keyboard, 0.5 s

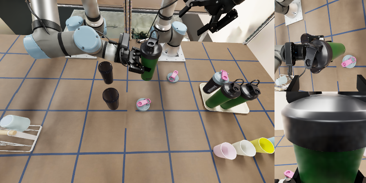R 91 419 400, 96 26 -6, -7 0 -100, 76. L 176 205 368, -49 85 17, 85 51 -10, 88. Camera 709, 5 86 50, 100 -6 0

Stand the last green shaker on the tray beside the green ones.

R> x41 L> a11 f155 i34 q24 j8
